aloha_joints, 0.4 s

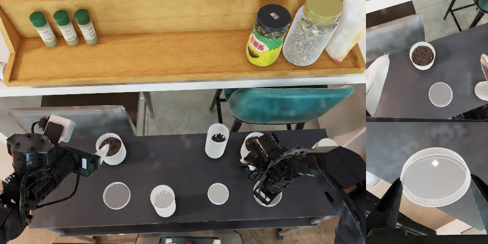R joints 26 116 -47 23 1 -19, 228 -221 -110, -1 -1 -100, 72 -70 0, 78. L joints -15 73 -46 12 -1 -1, 274 250 137, 78 -23 -58, -28 -96 0, 100. Camera 6 15 776, 45 1 -89, 2 -100 -1
[-0.262, 1.282, -0.810, 0.208, -0.021, -0.015, 0.99, 0.456, 2.018, -0.813, 0.410, 0.009, -0.339, 0.78]

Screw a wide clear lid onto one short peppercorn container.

[-0.262, 1.282, -0.810, 0.208, -0.021, -0.015, 1.00, 0.720, 2.121, -1.199, 0.687, 0.018, -0.396, 0.37]
